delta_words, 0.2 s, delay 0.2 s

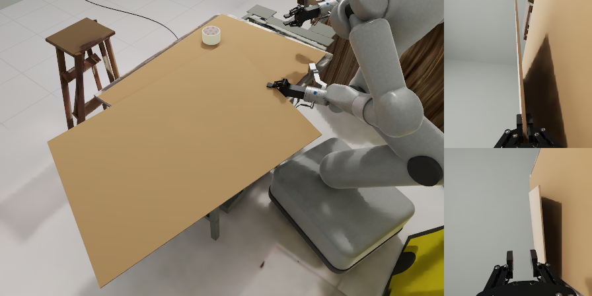R 267 724 1281, -94 10 -32, 9 100 4, 24. L 180 834 994, -93 5 36, 11 98 15, 5. Camera 913, 0 77 64, 100 0 0

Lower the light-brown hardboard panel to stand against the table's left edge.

R right 6 up 7 away 8 tipnear 1 cw 1 open 1 L right 0 close 5
